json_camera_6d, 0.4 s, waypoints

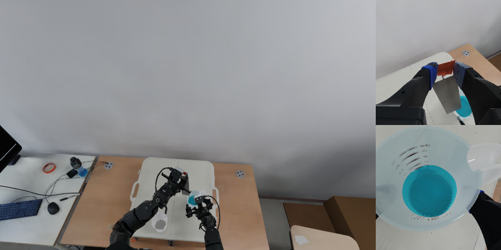R 40 463 1118, -34 -16 93, 92 -25 30, 83. L -16 245 945, 49 -34 80, 84 44 -32, 20. Camera 1233, 4 -69 -72
{"right": {"position": [0.040, 0.463, 1.118], "rotation": [-0.188, -0.955, -0.229, 0.921, -0.253, 0.297], "gripper": 0.083}, "left": {"position": [-0.016, 0.245, 0.945], "rotation": [0.243, -0.829, -0.503, 0.837, 0.441, -0.323], "gripper": 0.020}}

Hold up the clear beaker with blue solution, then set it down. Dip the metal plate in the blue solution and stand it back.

{"right": {"position": [0.070, 0.451, 1.154], "rotation": [-0.049, -0.978, -0.201, 0.990, -0.075, 0.122], "gripper": 0.060}, "left": {"position": [-0.107, 0.324, 0.940], "rotation": [0.323, -0.844, -0.428, 0.789, 0.490, -0.370], "gripper": 0.000}}
